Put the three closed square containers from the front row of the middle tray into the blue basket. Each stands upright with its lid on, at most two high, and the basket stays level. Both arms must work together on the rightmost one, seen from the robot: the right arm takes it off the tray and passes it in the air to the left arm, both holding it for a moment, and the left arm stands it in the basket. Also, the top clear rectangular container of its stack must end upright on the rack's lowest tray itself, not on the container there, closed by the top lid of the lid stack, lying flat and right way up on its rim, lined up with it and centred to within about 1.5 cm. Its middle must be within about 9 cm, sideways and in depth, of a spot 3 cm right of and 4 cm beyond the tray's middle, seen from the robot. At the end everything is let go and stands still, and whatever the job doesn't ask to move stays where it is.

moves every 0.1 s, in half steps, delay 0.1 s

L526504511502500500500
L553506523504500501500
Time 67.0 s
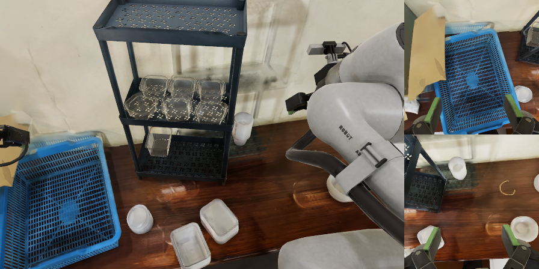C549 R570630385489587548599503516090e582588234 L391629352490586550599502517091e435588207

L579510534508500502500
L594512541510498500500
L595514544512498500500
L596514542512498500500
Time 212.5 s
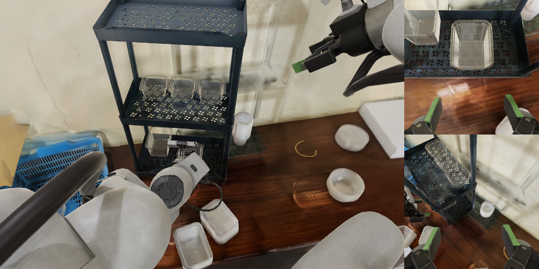C549 R562603400444571543561500579090e610582255 L489697376504579562600498495091e465574263

L493496456489502502500
L493504464489502502500
L493512472489502502500
L492516480489500502500
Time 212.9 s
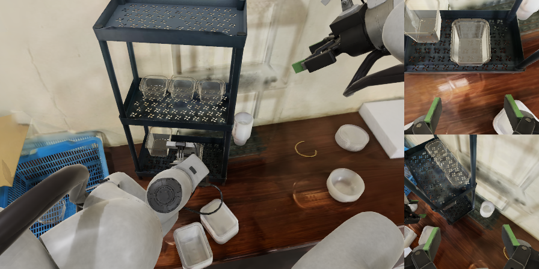C549 R562603400444571543561500579090e610582255 L489694373505579562600497495091e462572258

L493518484489500504500
L495518485491500504500
L497518485491502504500
L498514489493502503500
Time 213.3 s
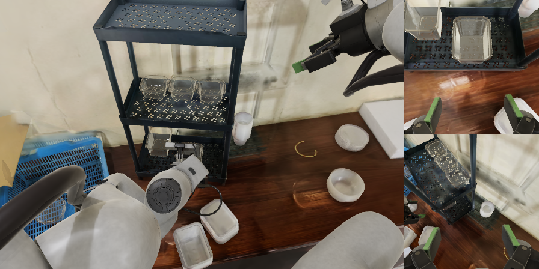C549 R562603400444571543561500579090e610582255 L488694372505579561600498495091e461572258

L500510492
L501506496
hold
hold
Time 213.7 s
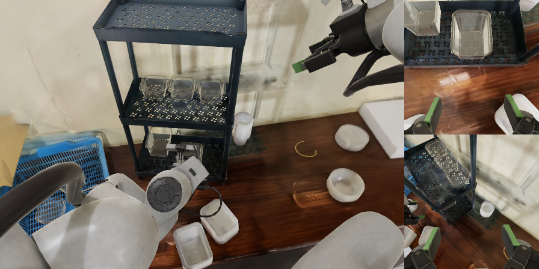C549 R562603400444571543561500579090e610582255 L488696370504581558600499494091e460571258

hold
hold
hold
hold
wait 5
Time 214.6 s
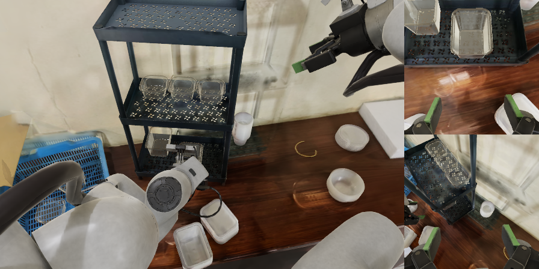C549 R562603400444571543561500579090e610582255 L488696370504581558600499494091e460571259

hold
hold
hold
hold
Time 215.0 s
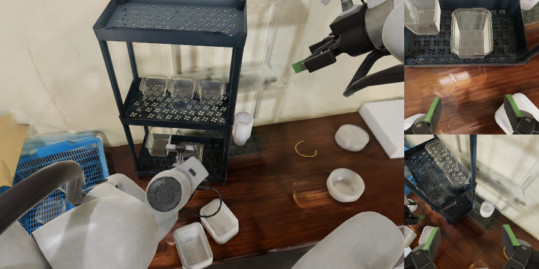C549 R562603400444571543561500579090e610582255 L488697370504581558600499494091e460571259

done
